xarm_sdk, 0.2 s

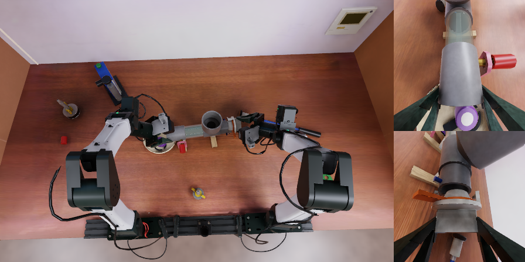R 366 -158 82, 43 76 -48, 68 7 73, 54. L 337 123 80, 7 -70 -71, -100 -10 0, 58. Camera 37 15 903, 35 0 -94, -4 -100 -1
right.set_servo_cartesian([366.2, -158.1, 81.8, 123.2, -29.4, 132.6])
right.set_gripper_position(502)
left.set_servo_cartesian([337.2, 122.7, 79.6, 179.9, -45.0, -84.3])
left.set_gripper_position(540)

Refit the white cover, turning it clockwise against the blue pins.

right.set_servo_cartesian([362.3, -156.9, 80.3, 123.8, -29.5, 131.7])
right.set_gripper_position(397)
left.set_servo_cartesian([327.0, 131.3, 56.4, 175.7, -39.4, -80.8])
left.set_gripper_position(437)
